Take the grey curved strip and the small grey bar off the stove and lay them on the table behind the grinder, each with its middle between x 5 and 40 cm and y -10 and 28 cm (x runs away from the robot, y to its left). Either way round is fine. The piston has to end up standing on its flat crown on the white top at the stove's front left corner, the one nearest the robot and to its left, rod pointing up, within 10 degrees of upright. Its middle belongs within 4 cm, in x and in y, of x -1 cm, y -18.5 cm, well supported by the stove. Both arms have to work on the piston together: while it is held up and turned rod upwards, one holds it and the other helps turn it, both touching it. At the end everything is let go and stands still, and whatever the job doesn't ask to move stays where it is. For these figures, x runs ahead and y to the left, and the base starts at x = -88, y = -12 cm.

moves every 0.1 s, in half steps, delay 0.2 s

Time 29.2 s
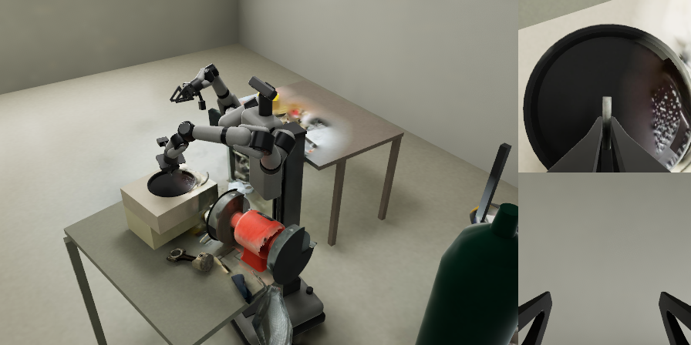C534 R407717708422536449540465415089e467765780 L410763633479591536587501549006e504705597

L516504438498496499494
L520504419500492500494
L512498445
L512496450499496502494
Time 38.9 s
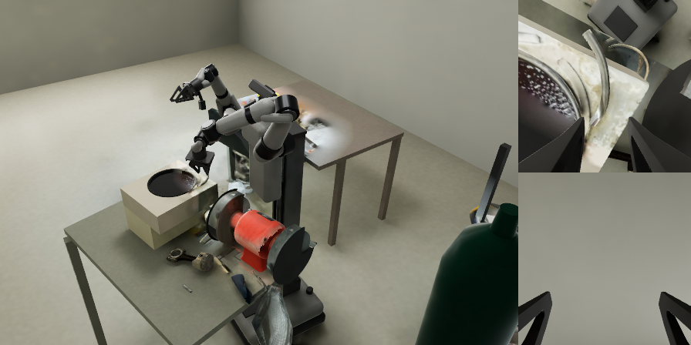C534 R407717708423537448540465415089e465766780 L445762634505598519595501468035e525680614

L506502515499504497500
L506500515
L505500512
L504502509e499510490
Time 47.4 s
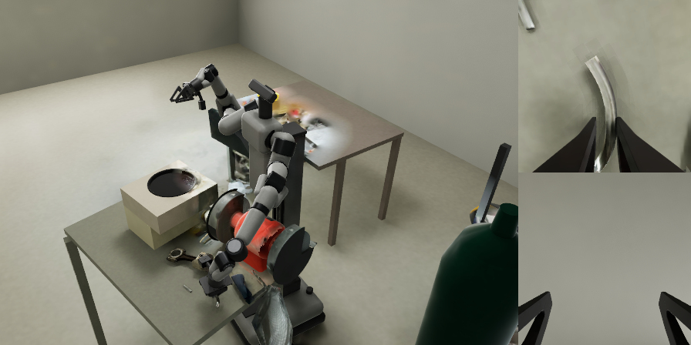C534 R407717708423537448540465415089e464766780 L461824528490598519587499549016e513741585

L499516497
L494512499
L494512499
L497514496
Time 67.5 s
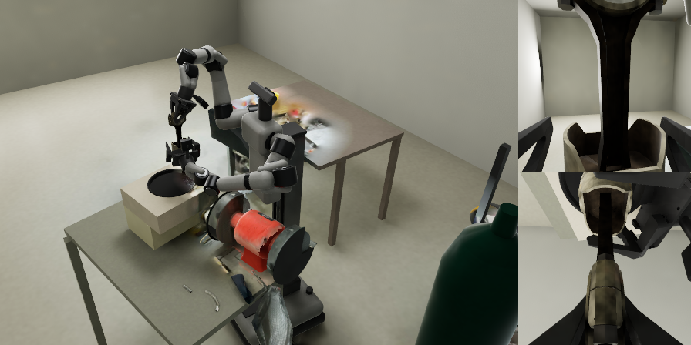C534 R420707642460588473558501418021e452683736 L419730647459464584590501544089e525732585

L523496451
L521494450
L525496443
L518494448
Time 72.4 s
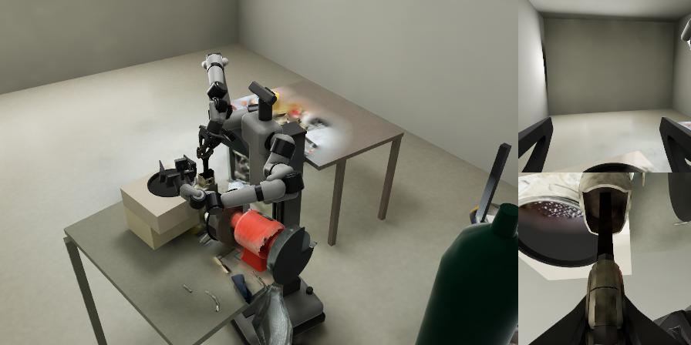C534 R445738632458586471558501418021e453684734 L421726606460465584590501544089e530738585

R502502501500500500536
R502504501500498500532
R503512504503498499511
R501512503
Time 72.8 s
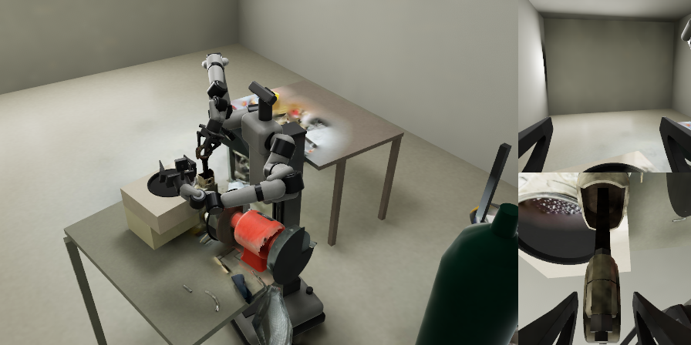C534 R445737632458586470557500418050e453684735 L421726606460465584590501544089e530738585

R501512503
R502508501
R502504501
R518462512
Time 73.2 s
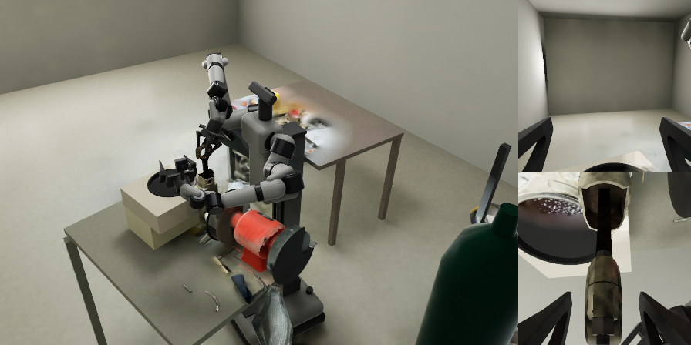C534 R445737632458586471558500418056e453684735 L421726606460465584590501544089e530738585

R536420525
R531382522
R522376514
R508428507
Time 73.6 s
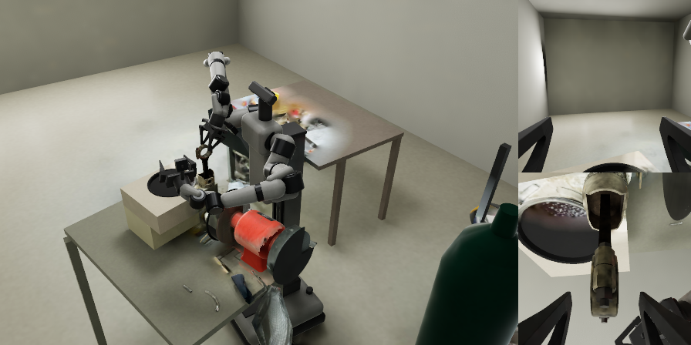C534 R450729635459587471558500419056e455683737 L421726606460465584590501544089e530738585

R498478503
R495506504
R494506503
R494504503
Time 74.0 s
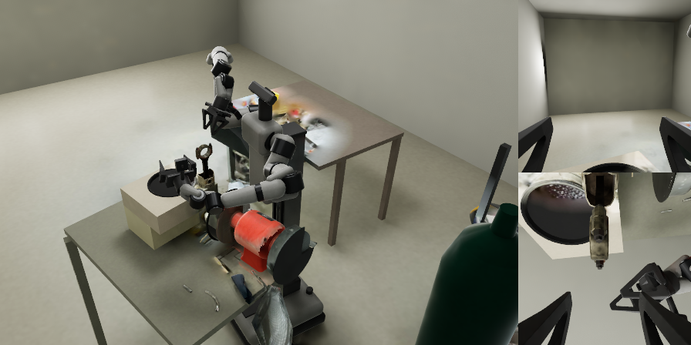C534 R452715636459586469559499419056e458682739 L421726606460465584590501544089e530738585

R494504503
hold
hold
hold
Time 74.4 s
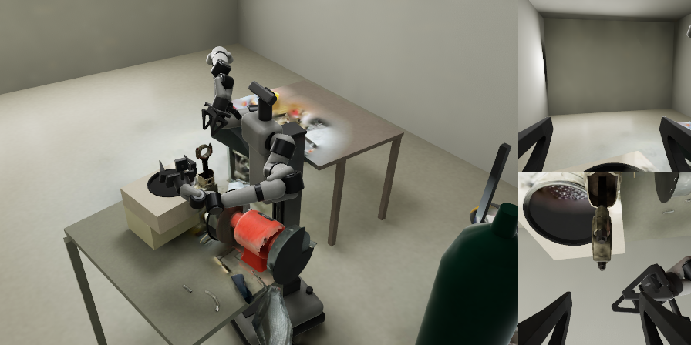C534 R452716636458586470558500419056e458682738 L421726606460465584590501544089e530738585

hold
hold
hold
hold
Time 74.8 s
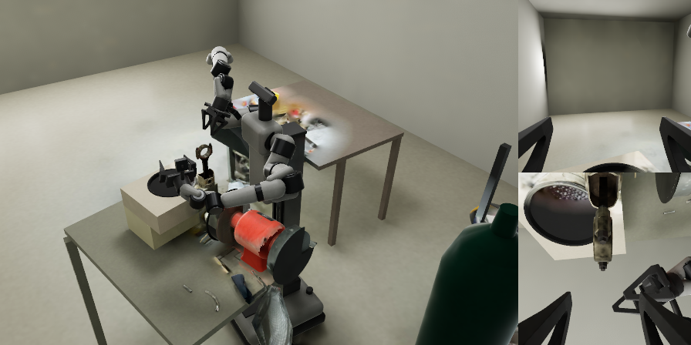C534 R452716636458586470558500419056e458682738 L421726606460465584590501544089e530738585

hold
hold
hold
hold
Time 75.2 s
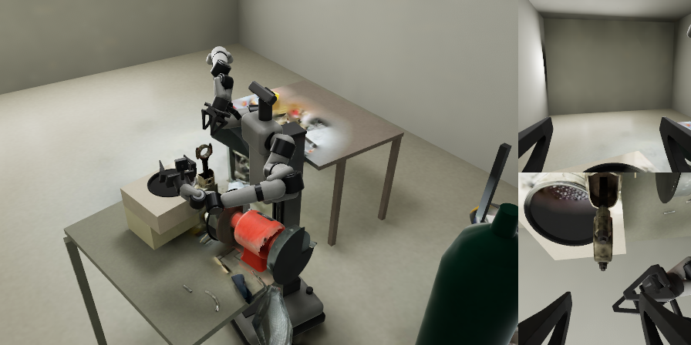C534 R452716636458586470558500419056e458682738 L421726606460465584590501544089e530738585

hold
hold
hold
hold
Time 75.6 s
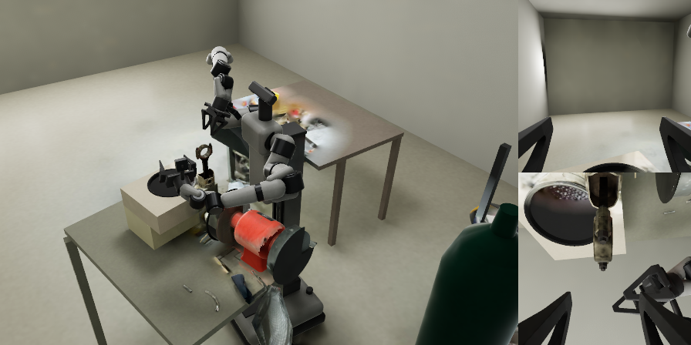C534 R452716636458586470558500419056e458682738 L421726606460465584590501544089e530738585

done
